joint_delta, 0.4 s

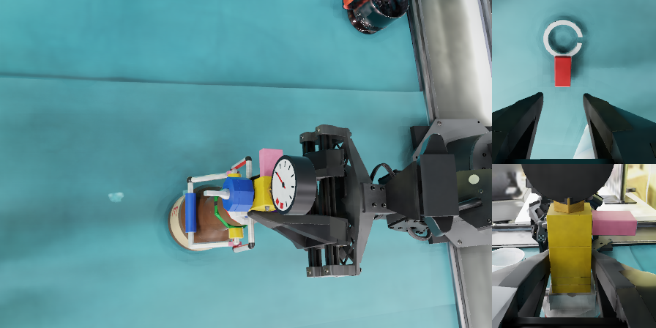R joints 10 3 51 18 -62 -10, -43 -19 212, 7 99 10, 100 -7 -1, 26. L joints -24 -25 61 -3 49 -123, -87 304 53, -6 -4 -100, 15 -99 3, 29. Camera -114 199 696, 19 -38 -90, -9 -92 37

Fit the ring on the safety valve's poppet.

R500500500500500500474 L498509499503504506499
